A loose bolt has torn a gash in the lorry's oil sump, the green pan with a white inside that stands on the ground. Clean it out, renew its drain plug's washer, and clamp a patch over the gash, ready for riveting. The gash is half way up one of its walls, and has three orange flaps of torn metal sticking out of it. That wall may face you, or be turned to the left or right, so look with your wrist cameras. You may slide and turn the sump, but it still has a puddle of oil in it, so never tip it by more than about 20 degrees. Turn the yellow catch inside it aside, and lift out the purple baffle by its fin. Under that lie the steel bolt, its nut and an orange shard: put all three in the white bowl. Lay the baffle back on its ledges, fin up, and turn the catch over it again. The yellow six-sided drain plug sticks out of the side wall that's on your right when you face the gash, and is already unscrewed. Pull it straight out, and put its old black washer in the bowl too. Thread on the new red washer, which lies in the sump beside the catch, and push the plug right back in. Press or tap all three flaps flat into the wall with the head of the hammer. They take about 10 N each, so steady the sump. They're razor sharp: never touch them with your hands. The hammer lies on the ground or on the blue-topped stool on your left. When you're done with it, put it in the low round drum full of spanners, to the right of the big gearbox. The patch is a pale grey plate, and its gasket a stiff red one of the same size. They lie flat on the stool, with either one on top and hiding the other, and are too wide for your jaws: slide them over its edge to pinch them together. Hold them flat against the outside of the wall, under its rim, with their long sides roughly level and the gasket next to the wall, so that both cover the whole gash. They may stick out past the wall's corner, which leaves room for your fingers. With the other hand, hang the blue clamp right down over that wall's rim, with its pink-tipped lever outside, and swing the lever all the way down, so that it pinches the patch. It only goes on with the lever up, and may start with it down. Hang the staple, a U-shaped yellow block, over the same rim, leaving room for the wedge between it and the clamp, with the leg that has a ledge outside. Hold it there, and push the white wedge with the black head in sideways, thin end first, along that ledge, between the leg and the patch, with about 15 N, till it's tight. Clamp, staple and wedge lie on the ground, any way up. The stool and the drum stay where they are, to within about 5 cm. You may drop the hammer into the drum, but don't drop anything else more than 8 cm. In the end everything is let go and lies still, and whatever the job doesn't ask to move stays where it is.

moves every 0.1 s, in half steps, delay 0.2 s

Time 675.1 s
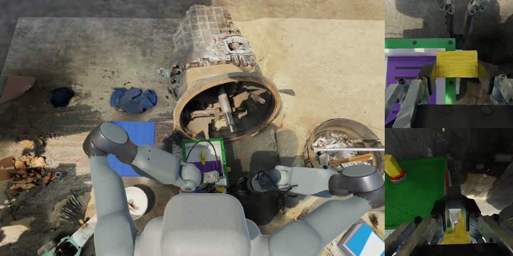C568 R537863317438579498503499400019e625727293 L527851317548588504509500400052e421728330

R468488493 L490510497
R468488493 L490510497
R468488493 L490510497
R468488493 L490510497
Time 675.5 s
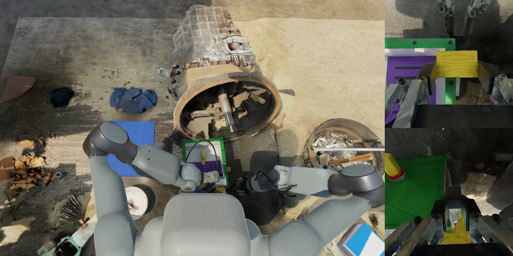C568 R536863317439579498503499400019e625727293 L527851317548588504509499400052e421728330

R468486493 L490510497
R468486493 L490510497
R469486494499498506490 L490510497
R468486493499498506490 L490510497
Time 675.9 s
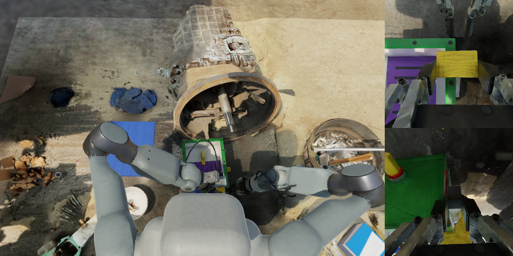C568 R536863317439579498503499400019e625727293 L527851317548588504509499400052e421728330

R468486493499498506490 L490510497
R468486493499498506490 L490510497
R500500500500500500490 L490510497
L490510497
L490510497
L490510497
L490510497
L490510497
L490510497
L490510497
L490510497
L490510497
L490510497
L490510497
R498498499500500500514 L490510497498500504520
R498498499500500500509 L490510497498500504520
R498500499500500500507 L492508498499500502517
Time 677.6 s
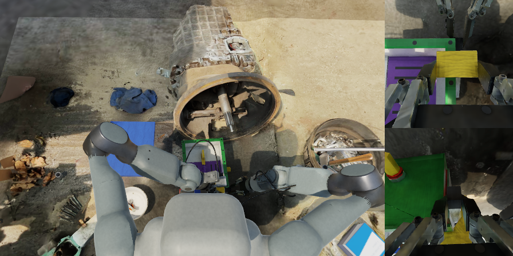C568 R535863316439579497503499400024e625727293 L526852317547588504509499400060e421728330

L499500497500500500505
hold
hold
hold
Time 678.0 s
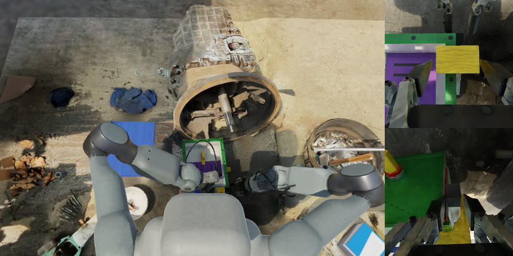C568 R535863317439579497503499400028e625727293 L525852317547588503509499400070e421727330

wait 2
R511500501 L496488500
R520498501 L491478500
R526496501 L489472504
R527496500 L490470502
R526496501 L492468503
R524496501 L492468503
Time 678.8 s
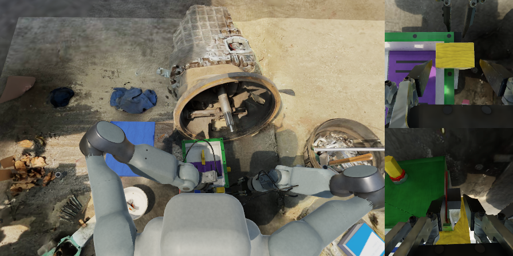C568 R540862317439579498503499400028e626726291 L523847316546589503509499400070e418724330

R524496501 L492470503
R521498499 L493476501
R542476500 L482444500
R564454502 L467410500
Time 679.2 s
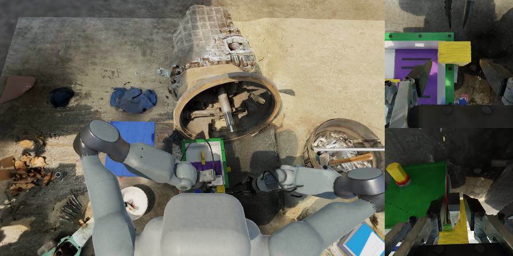C568 R545861317439579497503499400028e629723287 L520841316546589503509499400070e413718328

R542468505 L483434503
R506488501 L498476499
R494496495
R497498496
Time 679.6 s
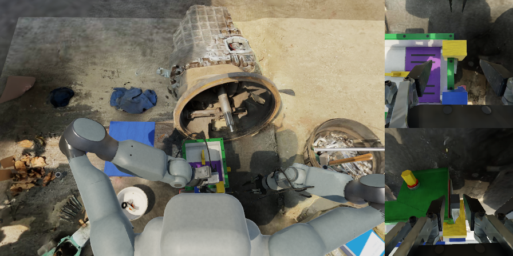C568 R552856317439579498502499400028e632720283 L517831316547588504509499400070e409712327

R497498496
R497498496
hold
hold
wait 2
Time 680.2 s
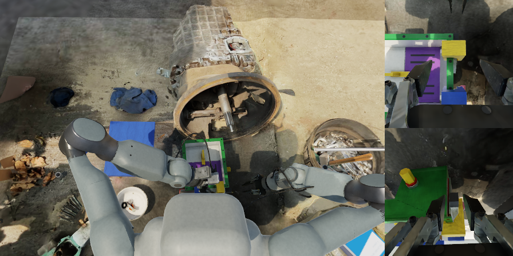C568 R552856317439579498503499400028e632720283 L517831317547588504509499400070e409712327

hold
hold
hold
hold
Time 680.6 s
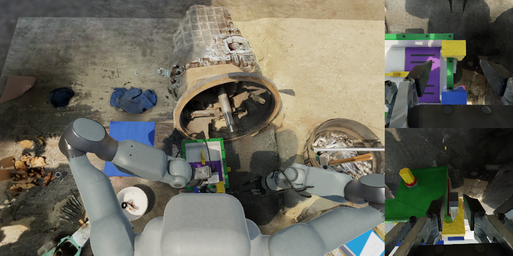C568 R552856317439579498503499400028e632720283 L517831317547588504509499400070e409712327

hold
hold
hold
hold
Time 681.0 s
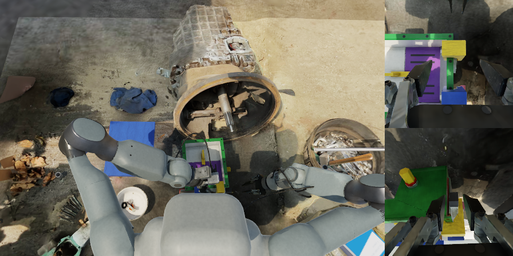C568 R552856317439579498503499400028e632720283 L517831317547588504509499400070e409712327

hold
hold
hold
hold
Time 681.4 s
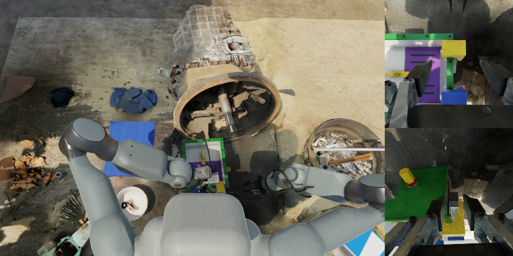C568 R552856317439579498503499400028e632720283 L517831317547588504509499400070e409712327

done
